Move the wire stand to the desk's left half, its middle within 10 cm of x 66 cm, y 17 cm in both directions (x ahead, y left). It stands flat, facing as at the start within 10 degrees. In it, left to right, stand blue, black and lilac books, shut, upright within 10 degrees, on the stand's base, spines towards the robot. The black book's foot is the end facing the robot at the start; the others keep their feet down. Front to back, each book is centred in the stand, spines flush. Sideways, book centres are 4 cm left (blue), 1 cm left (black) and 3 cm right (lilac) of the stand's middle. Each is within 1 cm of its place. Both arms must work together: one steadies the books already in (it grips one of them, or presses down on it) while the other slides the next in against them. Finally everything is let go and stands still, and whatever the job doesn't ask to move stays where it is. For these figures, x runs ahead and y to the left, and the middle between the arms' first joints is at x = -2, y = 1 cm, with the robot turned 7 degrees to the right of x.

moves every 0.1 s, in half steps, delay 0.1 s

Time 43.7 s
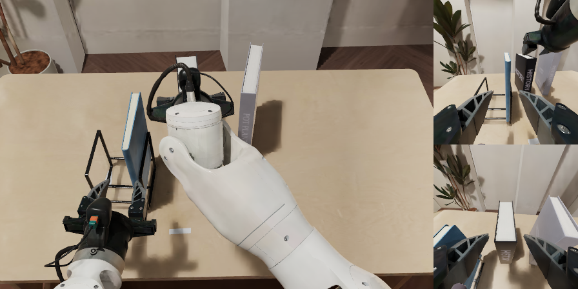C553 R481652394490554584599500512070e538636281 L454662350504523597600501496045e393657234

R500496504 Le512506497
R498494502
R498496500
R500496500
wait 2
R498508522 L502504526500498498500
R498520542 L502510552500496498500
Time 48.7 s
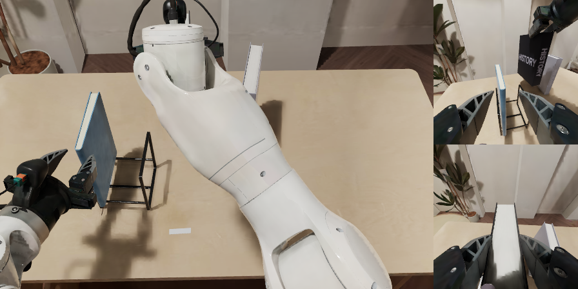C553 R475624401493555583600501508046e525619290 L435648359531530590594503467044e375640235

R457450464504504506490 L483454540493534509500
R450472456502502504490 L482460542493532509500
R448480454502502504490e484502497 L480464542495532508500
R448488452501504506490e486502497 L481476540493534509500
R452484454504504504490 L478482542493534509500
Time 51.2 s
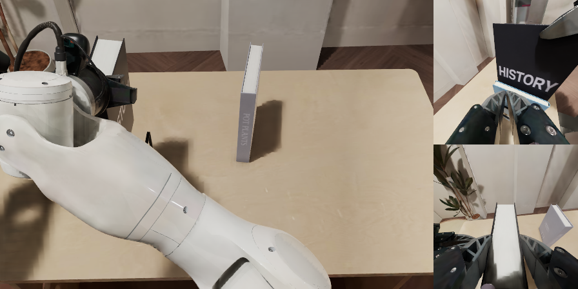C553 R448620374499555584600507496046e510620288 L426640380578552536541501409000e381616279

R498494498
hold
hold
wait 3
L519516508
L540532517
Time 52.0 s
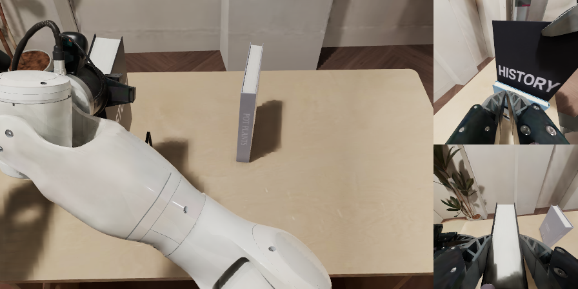C553 R447620374499554584600508496046e510620288 L427641381577552536541501409000e382616279

L548538516500500498500
L539538515
R498528500e516500505 L519530506
R496554500e522514500 L504522500
R498566500500498500490 L496518498
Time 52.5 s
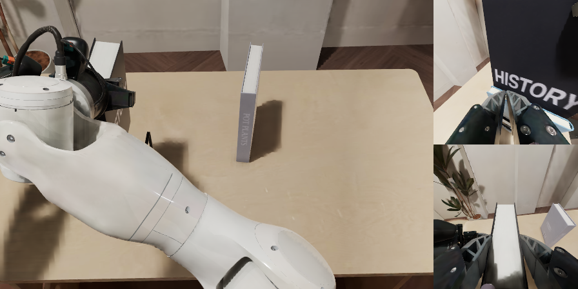C553 R447625374499554584600508496046e512621288 L435648384578551536541501409000e386619282

R494570499 L496518498
R496570498 L496514498
R496568498 L496514498
R498544500 L496514498
R498540500 L496514498
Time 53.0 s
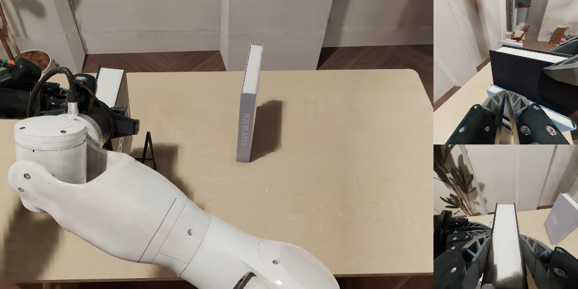C553 R446640374498554584600509497046e514627286 L435649384578550536541502409000e386620281

R498540500 L498512498
R498546498 L498512498
R498526500 L498512498
R498522500 L498512498
R498522500 L498512498
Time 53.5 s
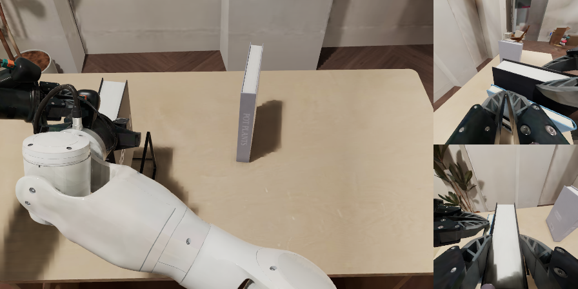C553 R445646374498554584600509497046e515629285 L435649384578550536541502409000e386620281

R498524498 L498512498
R500518498 L498512498
R500518500 L498512498
R498518500 L496512498
R498520500 L496512498
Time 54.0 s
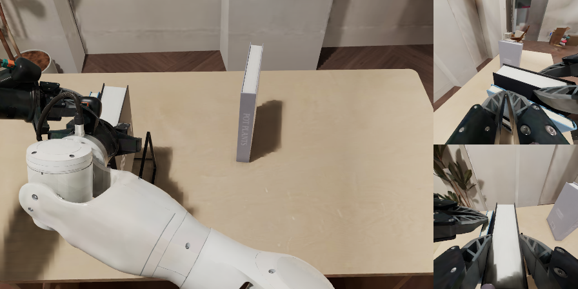C553 R445650374498554584600509497046e515630284 L435649384578550536541502409000e386620281

R498518500 L498512498
R500512498500498500514 L498512498
R500508498500498500509 L498512498
R500508498498500500507 L498512498
R500508498 L498512498
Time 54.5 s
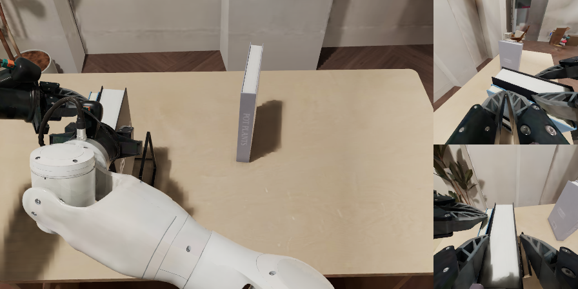C553 R445651374497554584600509498055e515631284 L435649384578550536541502409000e386620281

R500508498 L498512498
R500508498 L498512498
R500506498 L498512498
L498512498
L498512498
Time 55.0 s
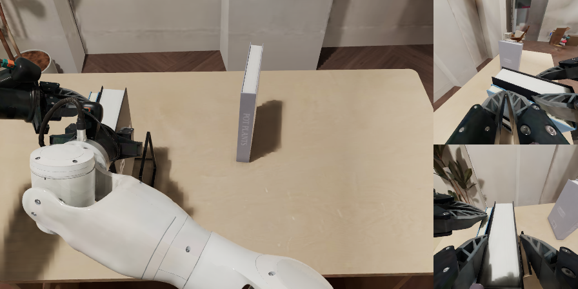C553 R445652374497554584600509498055e515631284 L435649384578550536541502409000e386620281

L498512498
L498512498
L498512498
L498512498
L498512498
L498512498
L498512498
L498512498
L498512498
L498512498
R501476486 L498512498
R501454470 L498512498
R510444471 L498512498
R525446482 L498512498
R545464508500502498505 L498512498
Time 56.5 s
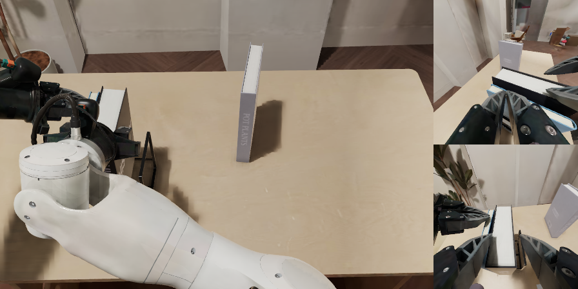C553 R449643368498555583600508497056e518631284 L435649384578550536541502409000e386620281

R557480527500504498505 L498512498
R567488534500506498500 L498512498
R565488533500504498500e528506500 L498512498
R565486535500504498500e526506498 L498512498
R565494533498504498500 L498512498
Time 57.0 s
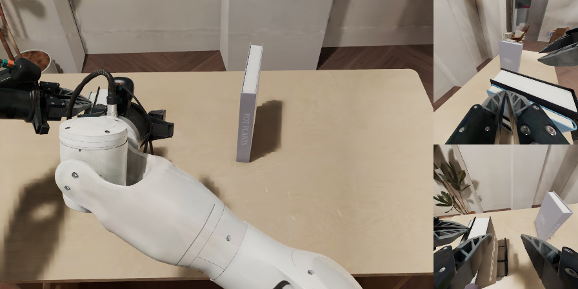C553 R463640376502556583600506493059e525631285 L435649384578550536541502409000e386620281

R565496535498504498500 L498512498
R565494537500504498500 L498512498
R566496539500504498500 L498512498
R566500539500504498500 L498512498
R566502539500504498500e520498500 L498512498
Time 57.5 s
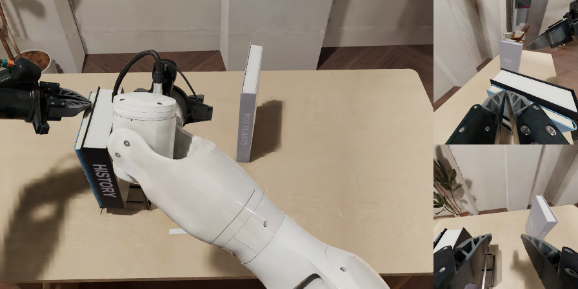C553 R480640386505557582599504490059e533630285 L435649384578550536541502409000e386620281

R566504539498506496500e518498498 L498512498
R563510537498506498500 L498512498
R566506541 L498512498
R568506540500504496500 L498512498
R568506540498504496500 L498512498
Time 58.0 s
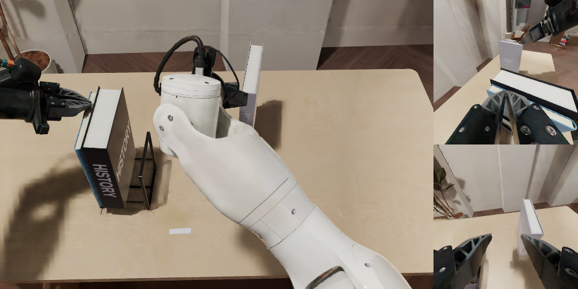C553 R495643394509559580599503487059e538629286 L435649384578550536541502409000e386620281

R538500523 L498512498
R538498521 L498512498
R536500525500502498500 L498512498
R546502526 L498512498
R523498514 L498512498
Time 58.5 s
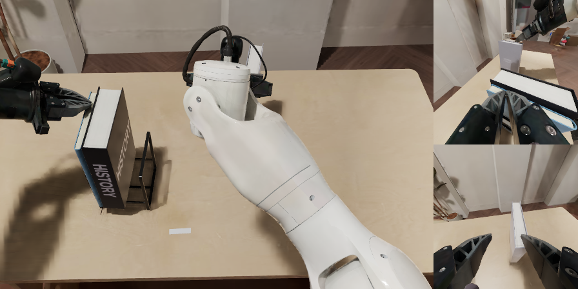C553 R505644401511560579599502486059e541626287 L435649384578550536541502409000e386620281

R521500512 L498512498
R521500512 L498512498
R527500512500504498500 L498512498
R519498510 L498512498
R513496511 L498512498
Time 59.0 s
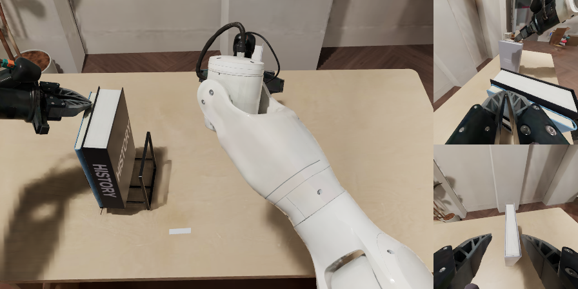C553 R509645403512560579599501484059e543624287 L435649384578550536541502409000e386620281

R511496509 L498512498
R515498509 L498512498
R517498511 L498512498
R513498507 L498512498
R506496503 L498512498
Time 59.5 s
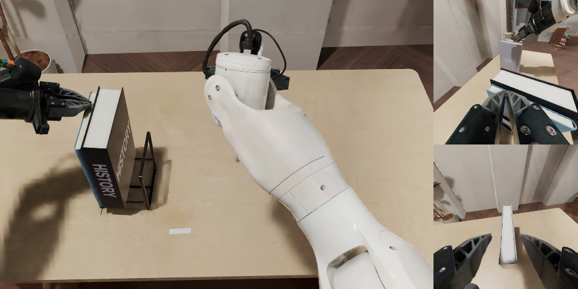C553 R511646405512560579599501484059e543623287 L435649384578550536541502409000e386620281

R504496502 L498512498
R504496502 L498512498
R504494502 L498512498
R502494502 L498512498
R502496502 L498512498
L498512498
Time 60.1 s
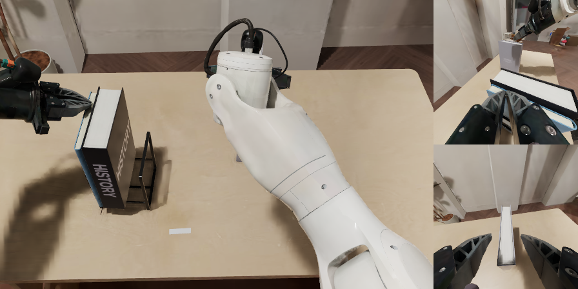C553 R512645405512560579599501484059e542622288 L435649384578550536541502409000e386620281

L498512498
L498512498
L498512498
L498512498
L498512498
L498512498
R504514518 L498512498
R509526537 L498512498
R510532543 L498512498
R510528541498504500500 L498512498
R507524534 L498512498
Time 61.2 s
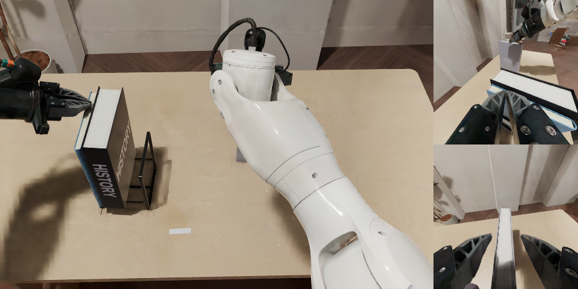C553 R514651413512560579599501484059e538619290 L435649384578550536541502409000e386620281

R504518528 L498512498
R504514518 L498512498
R501508512 L498512498
R499504506502500500460 L498512498
R496500502502500500460 L498512498
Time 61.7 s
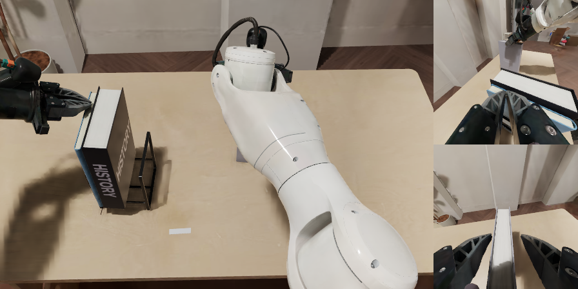C553 R515654418513560579599501483038e532615292 L435649384578550536541502409000e386620281

R496500498500498500460 L498512498
R498502498500500500471 L498512498
R498502500500500500471 L498512498
R496502500500500500471 L498512498
R494474499 L498512498
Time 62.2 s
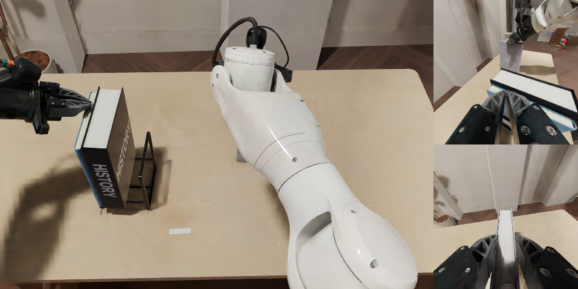C553 R515654418513560579599500483030e532614292 L435649384578550536541502409000e386620281

R494444497 L498512498
R488410497 L498512498
R484394495 L498512498
R477392494 L498512498
R480392496504498502490 L498512498
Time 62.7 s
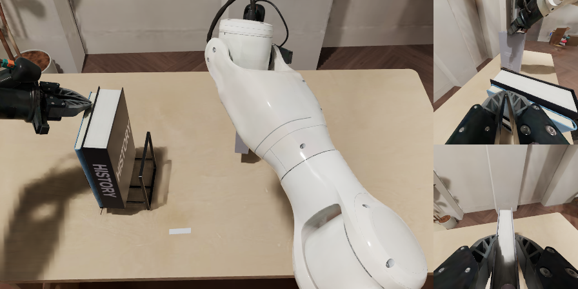C553 R512634415514561578599500483030e533609293 L435649384578550536541502409000e386620281

R475398492 L498512498
R469402487502496502490 L498512498
R456422480 L498512498
R450438476504496500490 L498512498
R437462469502494500490 L498512498
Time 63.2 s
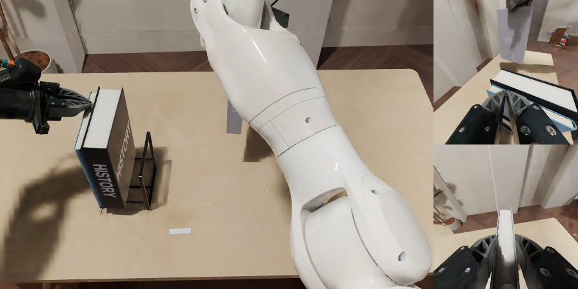C553 R504617410512561579599500485030e531605294 L435649384578550536541502409000e386620281

R435476465502494502490 L498512498
R432492462502494502490 L498512498
R432496462 L498512498
R431496464500494500490 L498512498
R433496464500494500490 L498512498
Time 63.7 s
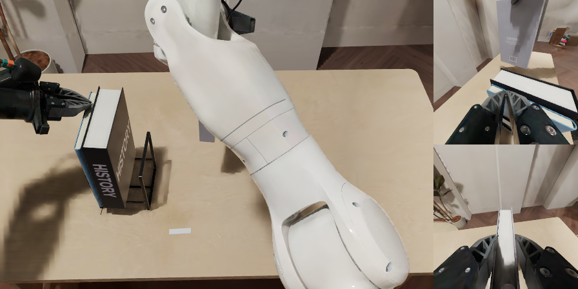C553 R488615401510561579599500488030e527608293 L435649384578550536541502409000e386620281

R437496463502496502490 L498512498
R432496462502494502490e488504499 L498512498
R432496462502494500490e488498499 L498512498
R439492463 L498512498
R436492461502496500490 L498512498
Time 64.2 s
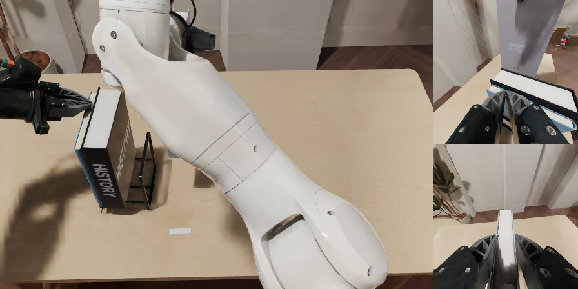C553 R473616391508560580600500491030e521610292 L435649384578550536541502409000e386620281

R432496462500494502490 L498512498
R441496465 L498512498
R449496470502496500490 L498512498
R458498476e494486503 L498512498
R477496486e504482504 L498512498
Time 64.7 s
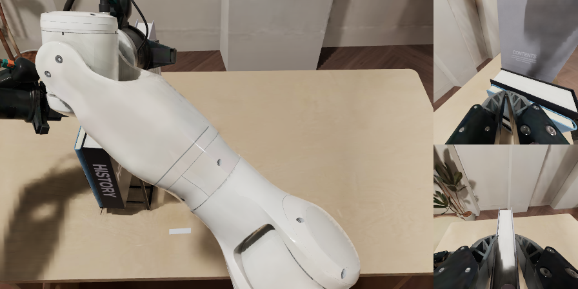C553 R460617383505561579600501494030e516610292 L435649384578550536541502409000e386620281

R485488491504498498490 L498512498
R485492491 L498512498
R479494488 L498512498
R479494488 L498512498
R481494490e504480504 L498512498
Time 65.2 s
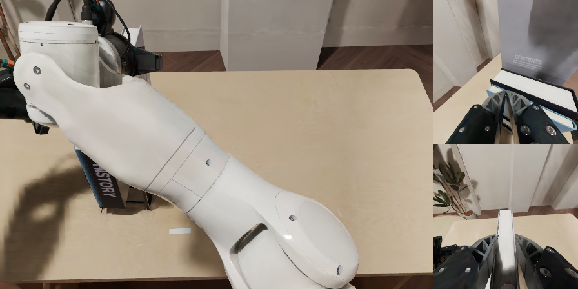C553 R456617381504561580600501494030e515608292 L435649384578550536541502409000e386620281

R483496491500498500490e508476505 L498512498
R494490497 L498512498
R492494495 L498512498
R494494497 L498512498
R494494499e504490502 L498512498
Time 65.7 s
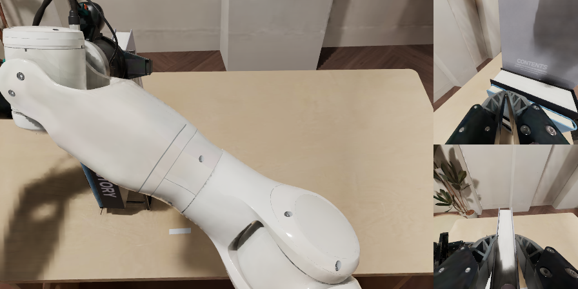C553 R454616379504560580600500495030e515606292 L435649384578550536541502409000e386620281

R498494500e506490503 L498512498
R502492504 L498512498
R502494502 L498512498
R502494502 L498512498
R502494502 L498512498
R500496500 L498512498
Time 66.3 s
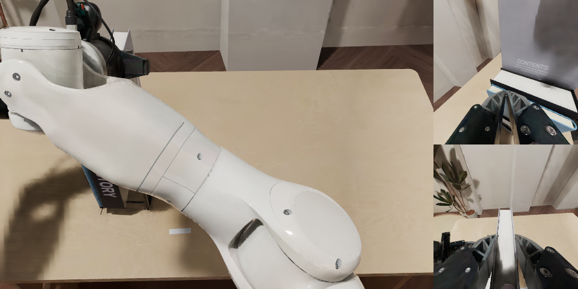C553 R454616380504560580600500495030e515605293 L435649384578550536541502409000e386620281

L498512498
L498512498
L498512498
L498512498
L498512498
R492510503500498500490 L498512498
R486518503498496502490 L498512498
R490530503 L498512498
R494536501 L498512498
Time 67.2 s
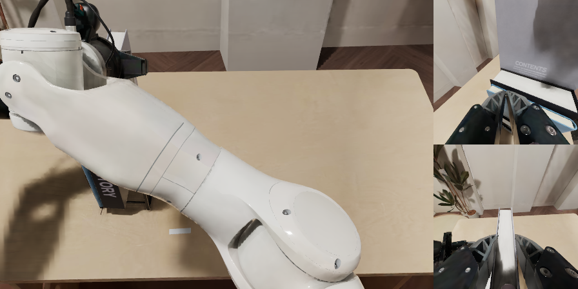C553 R452619380503560580600501496030e516606293 L435649384578550536541502409000e386620281

R496546498e512504501 L498512498
R496552500e514504503 L498512496
R498556502 L498512496
R498566500 L498512496
R496570498 L498512496
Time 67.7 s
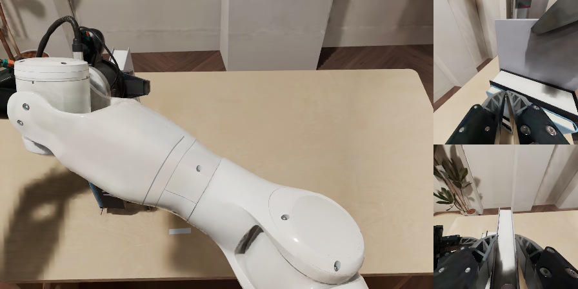C553 R452632381502560580600501496030e517609292 L435649384578550536541502409000e386620281

R496558496 L498512496
R498548498 L498512496
R498528498 L496512496
R498524498 L496512496
R498526500 L496512496
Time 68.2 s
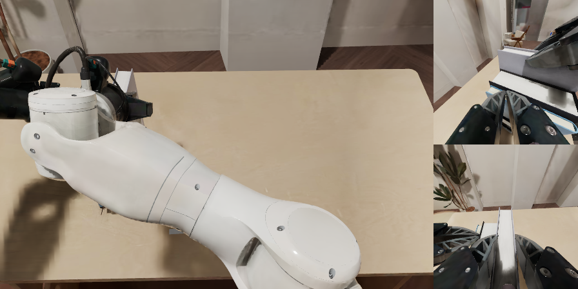C553 R451640381503560580600501496030e518613292 L435649384578550536541502409000e386620281

R498528500 L496512496
R498522498e504498502 L496512498
R498520498e504496502 L498512498
R498516500 L498512496
R500516500 L498512496
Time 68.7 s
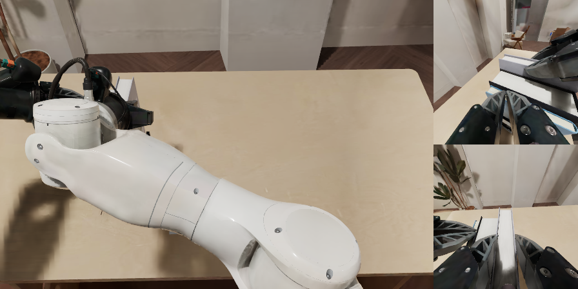C553 R451644380503560580600501496030e518613291 L435649384578550536541502409000e386620281

R498518500 L498512496
R498514500500498500516 L496512496
R498510498500498500516 L496512496
R498510498498500500513 L496512496
R502508498 L496512496
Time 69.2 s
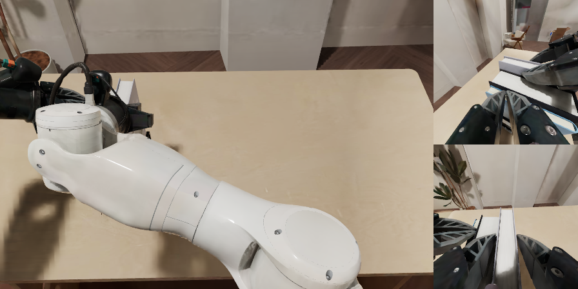C553 R451646381502560580600501497044e518614291 L435649384578550536541502409000e386620281

R502508498 L496512496
R500506498 L496512498
R500506498 L496512498
L496512496
L496512496
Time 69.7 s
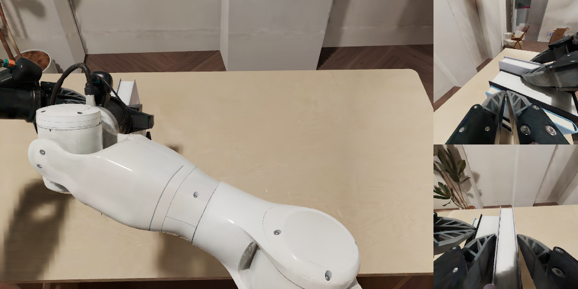C553 R451646380502560580600501497044e518614291 L435649384579550536541502409000e386620281

L496512496
L496512496
L496512496
L496512496
L496512496
L496512496
L496512496
L494512497
L496512496
L496512498
L494512499
R499478486 L488490495
R500456472 L481466492
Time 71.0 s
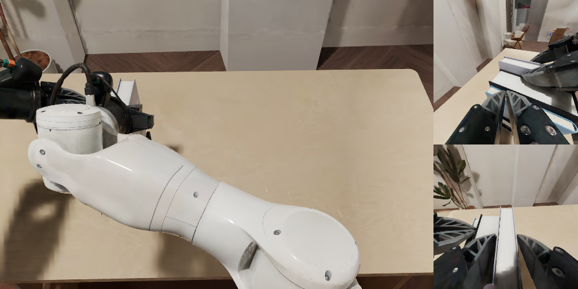C553 R451645378503562579600500496044e520614291 L434648383578552535541500409000e386619281

R503440468 L477456492500498502540
R509436469506496501500 L481450494502500500540
R529460469508494501500 L483460493502500498540
R548484470510492501500 L486464497504500498540
R560502471510492501500 L486466495502500500540
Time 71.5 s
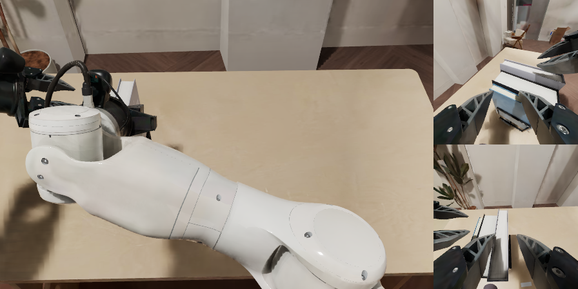C553 R457637370500559581600501500044e529615291 L430642381577552535542500409060e383617280

R558504471510490501500e591504490 L486464495502500500524
R554512471510490501500e589500486 L488468497504500500508
R552516475512490501500 L490474497
R536536481510488501500 L492476497
R527552486510490501500 L492476499
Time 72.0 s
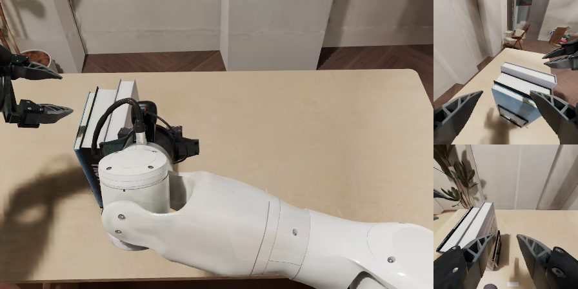C553 R470645364491551586600502510044e549620287 L427637380577553536542500409084e381615279

R511558491510490501460 L494476499e490482497
R500562496508490501460 L494478499e490482495
R496562500508492499471 L490484499
R498564504508494499490 L494480499
R498564504508494499500 L494478499
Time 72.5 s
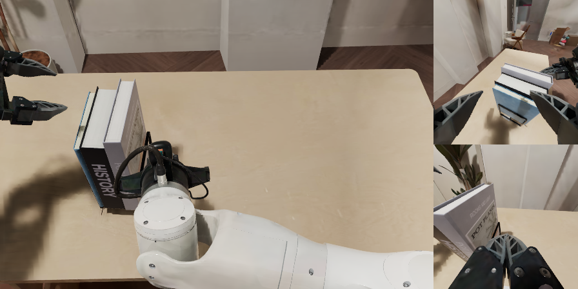C553 R469662363483544588598502518000e555627282 L425635379577553536542500409084e380613278

R501566506508492499500 L494480499
R499564506508492501500e502534480 L496484498
R503564506508494499500e498536478 L498486500
R498566504506494499500 L500488500
R494564504506492501500 L500488500
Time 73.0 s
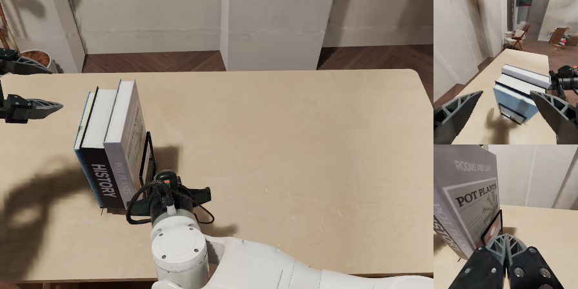C553 R468677364477538589597501525000e554633278 L424634379577553536542500409084e379612278

R494562504508492501500 L500488500
R498562504508494499500 L500490500e494486499
R498536502506496499500 L500492502e494486499
R498528504504496500500
R495528506506494501500
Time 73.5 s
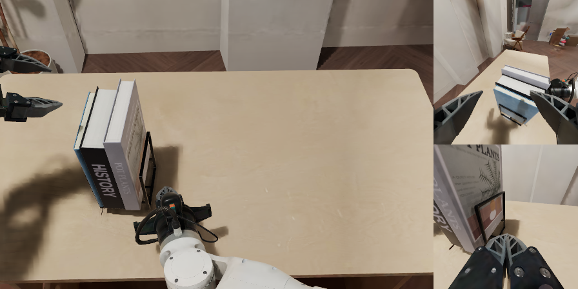C553 R467690364471534590595501530000e551639275 L424633379577552536542501409084e378611277

R497534506506496499500e487522487
R498520504e491518489
R490508505
R482498506504498502500
R480496506
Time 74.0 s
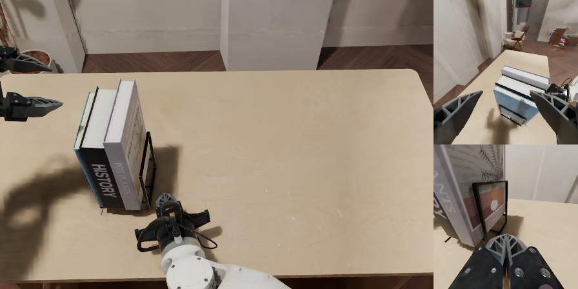C553 R464697365469531590595500532000e548642274 L425633379577552536542501409084e378610277

R486500505
R486498505
R486498505
R484496505 Le496488498
R488496503 Le494488499
